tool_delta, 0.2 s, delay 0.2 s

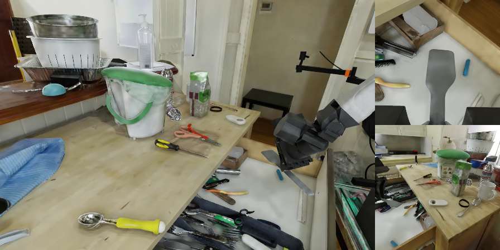R 342 429 567, -4 72 69, 97 -15 21, 19. Camera 412, 2 44 90, 100 -4 0

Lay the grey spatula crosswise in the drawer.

R516470618467506556481
